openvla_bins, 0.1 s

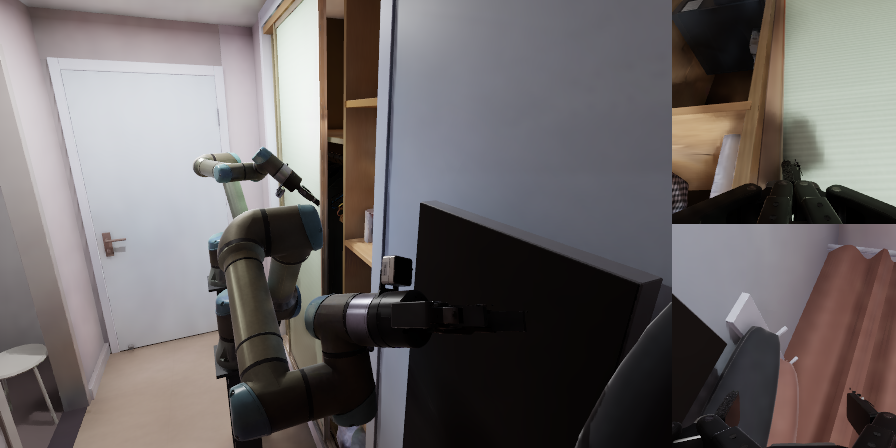R 184 102 377, 66 -20 -73, -75 -23 -62, 87. L -81 -93 1506, 73 60 34, -20 -28 94, 0. Camera 1765, 0 -96 -29

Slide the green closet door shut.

128 128 128 128 128 128 253 130 129 123 128 128 128 1
